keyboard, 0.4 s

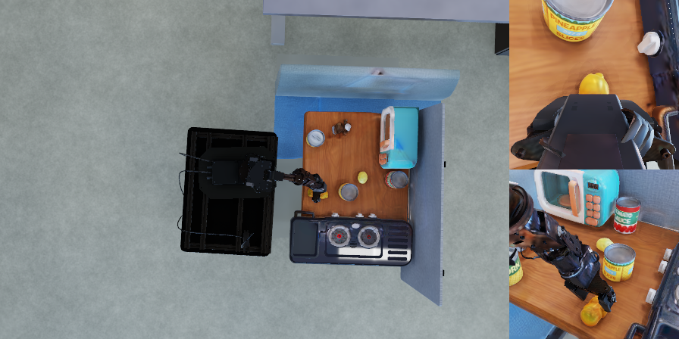R 284 1982 -90, 33 90 -30, -16 -26 -95, 48. Camera 2020, 2 100 0, 100 -2 0

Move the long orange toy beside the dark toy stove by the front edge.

> a6 r36 w2 i1 j1
